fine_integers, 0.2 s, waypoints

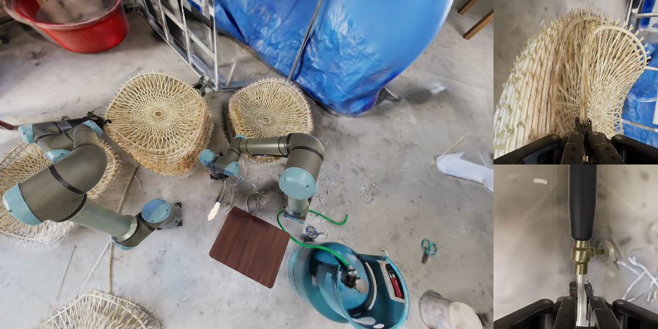R 169 45 34, -9 -25 -97, -1 -97 25, 10. L 523 629 251, 54 -64 -55, 49 -30 82, 3. Camera -199 73 1164, 36 -15 -92, -19 -98 9
16897,4490,3360,28881,-341,-1223,971,52333,62855,25050,19639,9239,3012,304

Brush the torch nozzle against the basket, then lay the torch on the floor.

16850,4369,3168,28872,-344,-1252,31,52331,62936,24882,19662,9251,3032,0
